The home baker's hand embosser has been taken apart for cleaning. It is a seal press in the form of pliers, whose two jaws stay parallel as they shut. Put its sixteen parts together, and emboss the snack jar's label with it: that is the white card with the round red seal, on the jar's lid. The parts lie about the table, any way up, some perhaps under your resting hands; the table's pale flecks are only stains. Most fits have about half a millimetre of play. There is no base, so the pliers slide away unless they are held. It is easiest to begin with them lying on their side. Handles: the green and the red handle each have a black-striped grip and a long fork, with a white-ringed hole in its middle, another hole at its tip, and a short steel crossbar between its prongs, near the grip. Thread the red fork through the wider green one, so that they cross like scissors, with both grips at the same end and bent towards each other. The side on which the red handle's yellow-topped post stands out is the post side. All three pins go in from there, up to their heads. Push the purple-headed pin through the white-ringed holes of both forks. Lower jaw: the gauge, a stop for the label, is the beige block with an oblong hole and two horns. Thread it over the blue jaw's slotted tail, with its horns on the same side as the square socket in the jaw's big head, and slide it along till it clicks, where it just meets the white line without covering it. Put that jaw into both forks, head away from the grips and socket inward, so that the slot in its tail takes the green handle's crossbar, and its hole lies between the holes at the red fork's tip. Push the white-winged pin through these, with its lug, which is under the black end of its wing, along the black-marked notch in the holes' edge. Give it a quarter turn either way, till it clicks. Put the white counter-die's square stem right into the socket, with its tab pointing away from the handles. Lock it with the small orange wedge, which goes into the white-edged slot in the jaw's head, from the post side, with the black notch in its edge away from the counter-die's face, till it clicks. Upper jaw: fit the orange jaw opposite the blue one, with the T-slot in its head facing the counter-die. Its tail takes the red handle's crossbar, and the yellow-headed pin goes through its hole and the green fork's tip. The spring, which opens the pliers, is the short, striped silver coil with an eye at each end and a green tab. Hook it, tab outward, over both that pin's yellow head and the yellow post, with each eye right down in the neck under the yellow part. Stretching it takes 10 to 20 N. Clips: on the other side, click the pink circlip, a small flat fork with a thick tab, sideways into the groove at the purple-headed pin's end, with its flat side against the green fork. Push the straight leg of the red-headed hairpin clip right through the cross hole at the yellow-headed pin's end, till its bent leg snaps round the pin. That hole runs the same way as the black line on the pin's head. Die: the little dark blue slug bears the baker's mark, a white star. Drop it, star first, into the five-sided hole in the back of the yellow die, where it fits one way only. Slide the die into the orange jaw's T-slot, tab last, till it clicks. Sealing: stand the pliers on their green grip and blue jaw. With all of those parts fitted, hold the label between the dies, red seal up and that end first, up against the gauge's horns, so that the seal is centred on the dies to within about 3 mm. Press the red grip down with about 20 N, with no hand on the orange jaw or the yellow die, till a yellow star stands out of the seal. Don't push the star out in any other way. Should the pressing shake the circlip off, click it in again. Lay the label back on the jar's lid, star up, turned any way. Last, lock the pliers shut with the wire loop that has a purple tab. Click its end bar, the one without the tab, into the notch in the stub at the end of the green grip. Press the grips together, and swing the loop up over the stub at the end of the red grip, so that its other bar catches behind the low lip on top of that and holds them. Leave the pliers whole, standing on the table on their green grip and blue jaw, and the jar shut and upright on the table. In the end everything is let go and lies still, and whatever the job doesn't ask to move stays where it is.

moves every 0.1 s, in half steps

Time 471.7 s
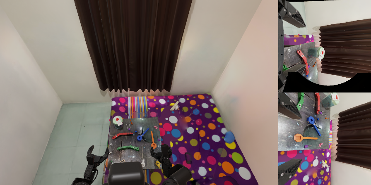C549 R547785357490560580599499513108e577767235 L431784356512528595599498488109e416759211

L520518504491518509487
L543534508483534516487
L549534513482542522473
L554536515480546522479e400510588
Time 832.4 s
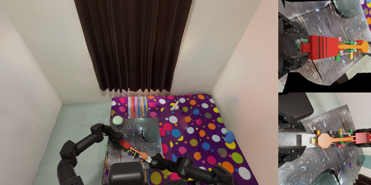C549 R532826337441574532548501588043e618718278 L467828369546586479457500409055e396740314

R504502498 L519442490516502523500
R502502498 L519442490516504525505
R502502498 L519442490514504525505
R502502498 L519442490514504525506
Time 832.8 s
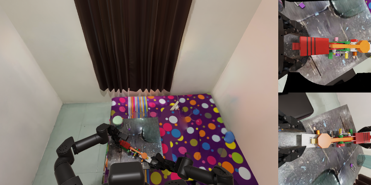C549 R532826337441574532548501588043e618718278 L469816367525596490458502409059e393734316

R504502498 L519444490515504527500
R504502498 L517464492509504513500
L514484497
L502496498
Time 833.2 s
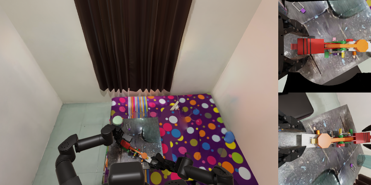C549 R532826337441574532548501588043e618718278 L472811366517598495456503410062e395731319

L502496498
hold
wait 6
R504506500503496510490
R510512499508492519490
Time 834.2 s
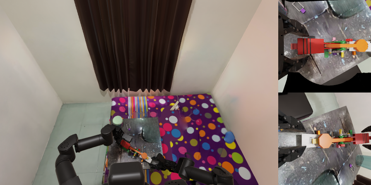C549 R533826337436570531546502589043e618718277 L472811366517598495456503410062e395730319

R533514489507494511490
R548510477
R552506477
R545502482
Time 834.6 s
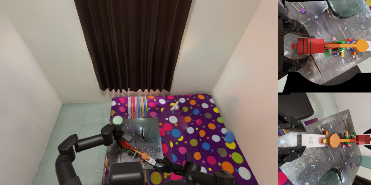C549 R542829333434568531544502590043e619716274 L472811366517598495456503410062e395730319

R533500485
R516496495
R510496497
R512496497
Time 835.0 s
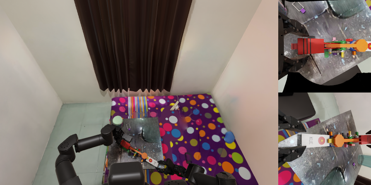C549 R546829331434568531544502590043e620715272 L472811366517598495456503410062e395730319

R514498495
R510496497
R506494499
R506494499
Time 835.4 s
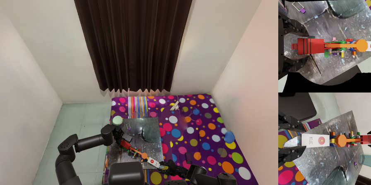C549 R550829329434569531545502589043e620714271 L472811366517598495456503410062e395730319

R508496499
R506496499
R502496502
R496494504
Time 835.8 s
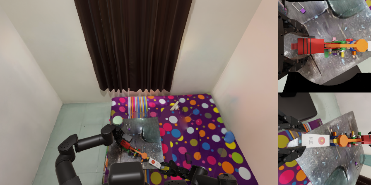C549 R552830328434569531545502589043e620714270 L472811366517598495456503410062e395730319

R494494505
R492492505
R495492507
R493492507
R493492507
R493492507
R493492507
R493492507
R495494507
R496496504
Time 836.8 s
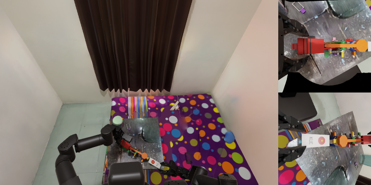C549 R551829328434568531544502590043e620713270 L472811366517598495456503410062e394730319

R496498504
R496498504
R498498504
R498498504
R496498504
R498498504
R498498504
R498498504
R498498504
R498498504
R498498502
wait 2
R495468509500504500490 L494472503
R492436517 L488444503
R469408539500508500490 L478432506504486496500
R449396553500510498490 L472436503503476492500
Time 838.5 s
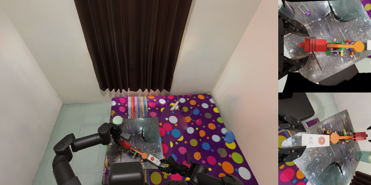C549 R547817332436570533549503587043e621707266 L468801366519598496462503408062e390727317

R432390563502508500490 L459448496505466486500
R436394564502508500490 L453456494506456481500
R422414572502510500490 L445470487504450482500
R415434580504512498490 L445478487504446480500
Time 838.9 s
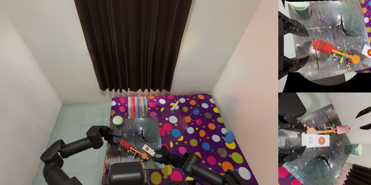C549 R534800346441571538557504582043e620706269 L458793365531595508496510401062e379728306

R401448582502510498490 L440488485504444478500
R400456586502512498490 L436492486506446477500
R398468588502512500490 L436498486504446480500
R400480588500512498490 L436502486504444480500
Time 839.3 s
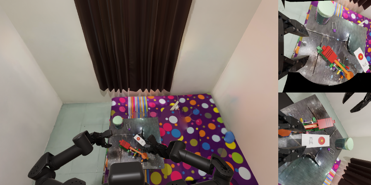C549 R515794363447573543566503575043e613717291 L445791363538588527537512408062e371735288

R400492588498512498490e424574614 L436506486504444478500e492562396
R398492590500512498490e411574605 L432512484504442478500
R398502586498516500490 L436520482502444478500
R397506582498514498490 L438524482502448480500
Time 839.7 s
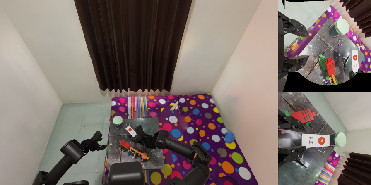C549 R495794381454574548573502568043e595729312 L432793361537581546572507430062e373748268

R401508584498514498490 L446524485502456482500e532550411
R402508585498516498490 L456524484501464484500e527532425
R403516583496516496490 L465518491501474490500
R401518582496514496490 L479514494499482494500
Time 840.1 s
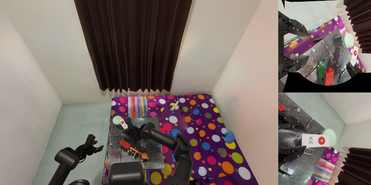C549 R477796397460576551580502560043e574734325 L425796359533577554585501447062e379756255

R415522574498512496490e373510534 L490508497500492498500
R426524565500512496490e381506521 Le487486493
R455528534498508500490 Le482480496
R479530512 L492504499
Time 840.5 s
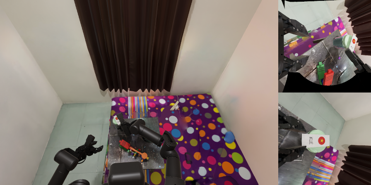C549 R462800410465577554584501553043e551735330 L424797359532577556587500450062e378755253

R501532506 L496502498
R500532498
R500524496 Le484482498
R500518496 Le482478498
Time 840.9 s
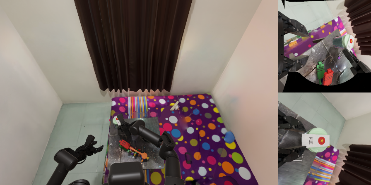C549 R462805410465577554585501553043e550736330 L425796359532576556587500450062e376753253

R500510496 L492504499
R502508496 L496504498
R502506496
R500506496
R500506496
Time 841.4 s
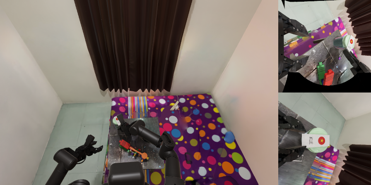C549 R462805410465577554585501553043e550736330 L424797359532577556587500450062e375752253

R502506496
R502506496
R502506496
R502506496
R500506496
R500504496
R500504496
R502504498
R502504498498500498514
R500504498498500498514
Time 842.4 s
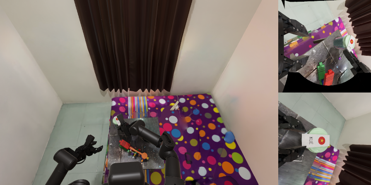C549 R462806410466577553585501553047e550736330 L424797359532577556587500450062e375752253

R500504498498500500512
R500500500500500500505
hold
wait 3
R503468494
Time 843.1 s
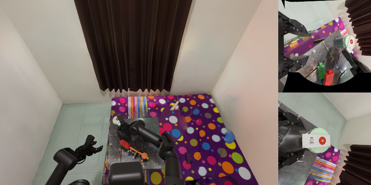C549 R463806409466578553585501553055e550736330 L424797359532577556587500450062e375752253

R509438485
R512440479507488493500
R517464468511478485500
R517492464512472477500
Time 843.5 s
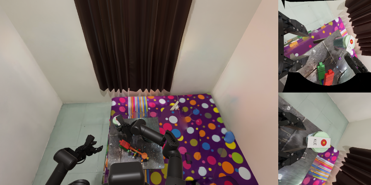C549 R466798403467578552578492562055e556732331 L424797359532577556587500450062e375752253

R511502471514468475500
R508510473514466475500
R510512475514466473500
R512514477515462468500
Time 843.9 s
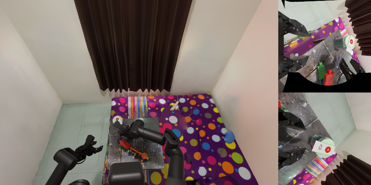C549 R467800398469579552561474575055e557729332 L424797359532577556587500450062e375752253

R510514481517458466500
R513516487517456464500
R511516491517456464500
R512514495519456464500
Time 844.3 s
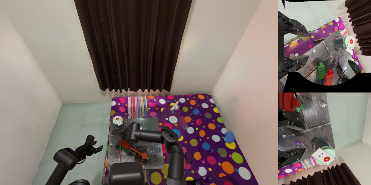C549 R470804395473580553521451585055e556720335 L424797359532577556587500450062e375752253

R512516495519456464500
R512518499517454464500e485466507
R512518501517454462500e482468506
R514518501517456462500
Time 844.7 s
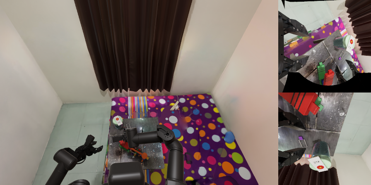C549 R473808395476580555479441578055e552713337 L424797359532577556587500450062e375752253

R510518503517456464500
R513516509519456464500
R515518509519456462500
R515518511519456462500e480482502
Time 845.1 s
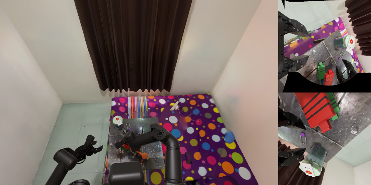C549 R474812396479579558441443556055e546705338 L424797359532577556587500450062e375752253

R515518515519456462500e486490499
R517524512515458464500
R516520517517456464500
R519514528519456464500
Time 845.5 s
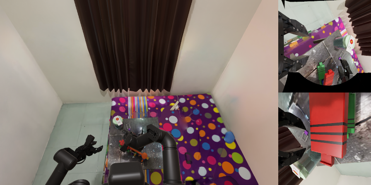C549 R476816399479577560414456525055e541703337 L424797359532577556587500450062e375752253

R519518530519458462500e486502499
R517514537517460464500e500514500
R517522533513466471500
R516518541515466470500
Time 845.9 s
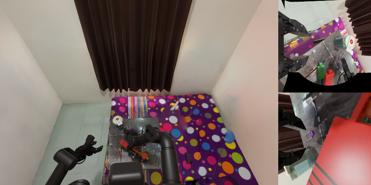C549 R479819406479574564403478493055e539704337 L424797359532577556587500450062e375752253

R512518539513466471500
R514516539512472475500
R511514535510476479500
R506512524507482485500
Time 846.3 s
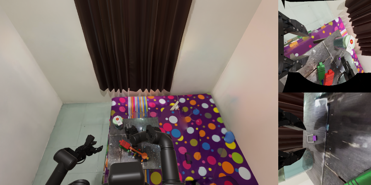C549 R481822413478573565404496472055e539708337 L424797359532577556587500450062e375752253

R505508516505488489500
R501504506503496494500e512514501
Re512510501
hold
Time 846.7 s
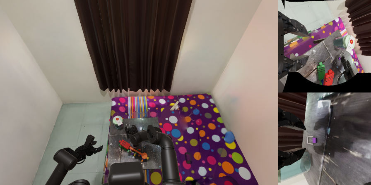C549 R481823414479572566405501468055e540710337 L424797359532577556587500450062e375752253

hold
hold
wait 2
R497512514
R495524531500502502500
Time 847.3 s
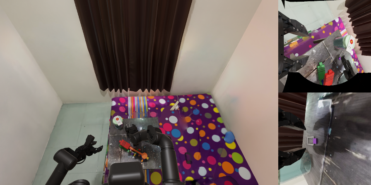C549 R481824417479572566405501469055e539712337 L424797359532577556587500450062e375752253

R491530529
R490530521
R490526517
R489522515
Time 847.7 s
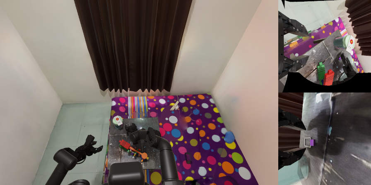C549 R480829422479572566405501469055e538722335 L424797359532577556587500450062e375752253

R491516509
R490512505
R492506501498500500460
R494502499498500500460
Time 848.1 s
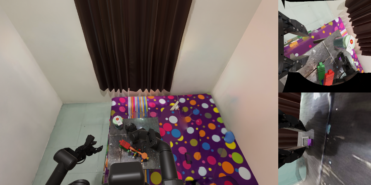C549 R480831423479572566405500470039e537726334 L424797359532577556587500450062e375752253

R494498499500500502460
R498502498500500500470
R498502498500500500470
R498502498500500500470
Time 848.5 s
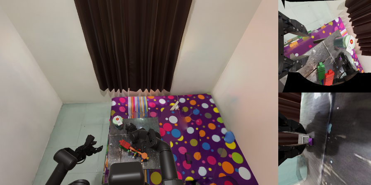C549 R479831423479572566405500470031e537726334 L424797359532577556587500450062e376753254

R498502496
R498502496
R498502496
R498502496
R498502496
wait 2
R500476496 L526496500490492483493
R500452496 L550494499479484468493
R506434475494504505490 L561484508478478460486
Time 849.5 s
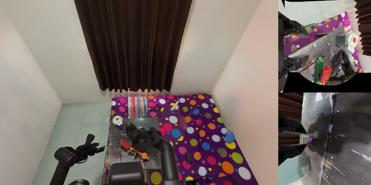C549 R480827420479574565405499470031e542721335 L431797357539578549589482458056e383760258

R509430451489510511490e584448512 L566476514478478458489e545538550
R513434426483514514490e599458503 L563482510474476456484e519514532
R512436416481516516490 L567490504470476455488
R510436413481516516490 L572496499469476453483
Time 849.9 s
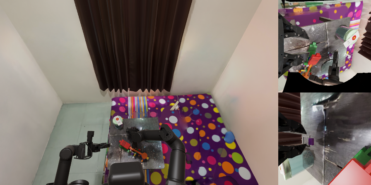C549 R483815403480580557402489481031e559712336 L445793358556571544583447480039e388765264

R514438412481516514490 L572496497470478455488e497498486
R514438412481516514490 L574498493470478455484e504504482
R512438413483516516490 L572500491468478457489
R511444425485514513490 L575496491468480455493
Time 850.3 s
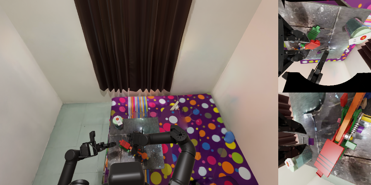C549 R486806386479585549402479494031e572707332 L457791358569560541564424504023e390766261

R512452433487512511490 L576494493470480455500
R508462457491508509490 L570496494472480458500
R506476473494504505490 L566496494474482462500
R503484492 L558502501483488473500
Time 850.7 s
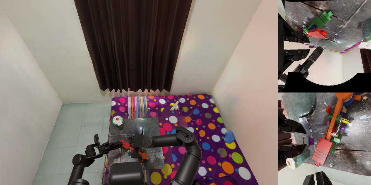C549 R488799375477587543404473502031e580705329 L473790358579545542534411530021e402772256

R500492500e508506495 L555508507488492483500
R501494506e506508497 L539506508493496489500
R500498504 L528504503495498492500
R501500506 L514500503
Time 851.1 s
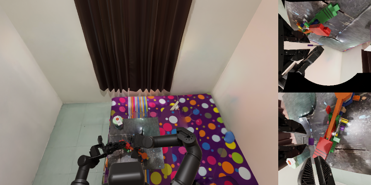C549 R488798375476587543404473502031e581706329 L479791359581541542527410536021e407775256

R501498506 L508498499e494498501
R501498506 Le490496501
R501498506
R501498506 L504498500
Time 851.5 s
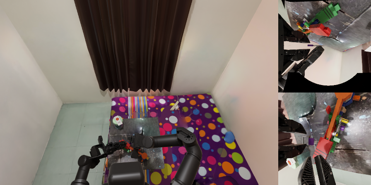C549 R488798375476587543404473502031e581706329 L479791359581541542526411536021e407775256

R501498506 L504498500
R500498504 L504496500
L502496500
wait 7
L523512508504500500500
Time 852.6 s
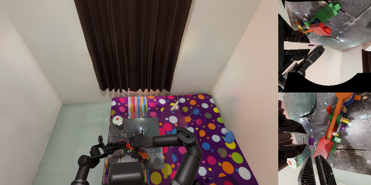C549 R488798375477587544404473502031e581706329 L480791359581541542526410536021e407775256

L542524516506498497500
L544522516
L536516515e504502520
L523508512e492498519
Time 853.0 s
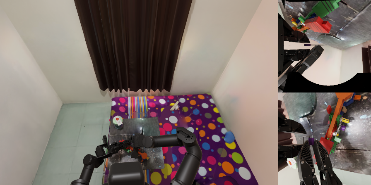C549 R488798375477587544404473502031e581706329 L488795363581538544524409534021e411776259

L514510505
L506506503498500500480
L502502502498500500480
L502500502500500500488
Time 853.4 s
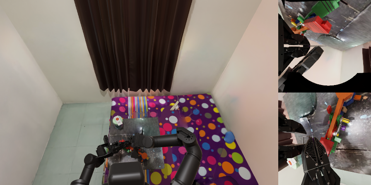C549 R488798375477587544404473502031e581706329 L489796364581539543526410534007e410776260

L502498502500500500495
L502498502500500500495
L502500502500500500495
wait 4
R500500500500500502514
